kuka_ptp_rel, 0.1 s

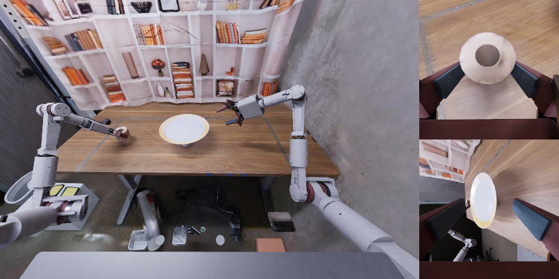R joints 152 -92 -88 -75 46 100 38, 696 -58 193, 36 75 -55, -5 -58 -82, 76. L joints -122 -69 89 -101 -36 98 16, 725 496 58, 54 -25 -80, -42 -91 0, 71. Torso joints 476. Base. Head 0 42. Camera 110 2 570, 75 0 -66, 0 -100 0

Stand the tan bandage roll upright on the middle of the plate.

R: GRIP(77.8)
L: PTP_REL {A1 -0.70, A2 0.00, A3 0.10, A4 -0.09, A5 -0.11, A6 0.95, A7 -0.42}
L: GRIP(29.6)
